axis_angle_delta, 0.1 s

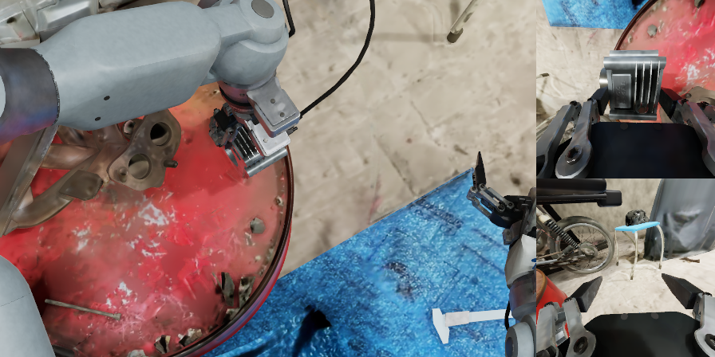R 536 -211 145, 95 15 -28, 16 -99 0, 101. L 498 173 121, 0 1 -100, -71 71 1, 70. Camera 140 71 1121, 28 6 -96, 20 -98 0

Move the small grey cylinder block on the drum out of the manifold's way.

left position: 0.0 0.2 -1.4; rotation: 0.77 0.29 0.56 0.2; gripper: 2.8
